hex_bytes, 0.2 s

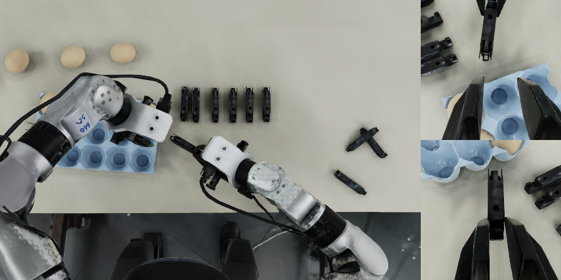R 27 823 116, -71 58 40, 49 1 87, 14. L -59 782 141, 49 85 -20, -39 1 -92, 30. Camera 864, 6 98 17, 100 -6 0

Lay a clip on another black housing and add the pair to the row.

7E384C7D079B80283CFFF6FF84D7718756F0765A43
